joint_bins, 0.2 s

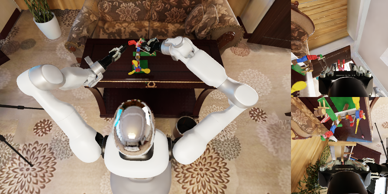R joints 54 43 -67 95 -98 34 21, 601 11 349, 54 71 -44, -84 44 -32, 8. L joints -86 -64 151 -111 160 2 70, 584 101 352, 66 -72 23, -40 -7 92, 42. Camera -162 -37 1054, 49 1 -87, 3 -100 1

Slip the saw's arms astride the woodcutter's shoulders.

135 130 120 127 133 124 126 0 128 127 128 128 128 128 129 110
